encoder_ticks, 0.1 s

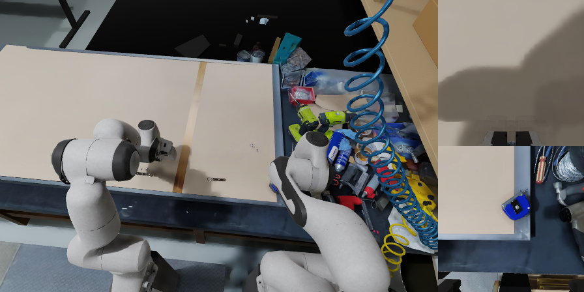R joints 1 -38 -1 -158 1 120 45, 330 -301 264, -1 2 -100, 0 -100 -2, 78. L joints 0 19 1 -137 0 156 48, 496 310 37, -1 0 -100, -4 -100 0, 6. Camera -127 -40 1154, 55 3 -83, 9 -100 2
2058,1616,2040,250,2055,3410,2559,78,2044,2266,2059,484,2047,3823,2594,6

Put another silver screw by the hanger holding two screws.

2058,1616,2040,250,2055,3410,2559,78,2071,2265,2064,431,2035,3879,2607,5
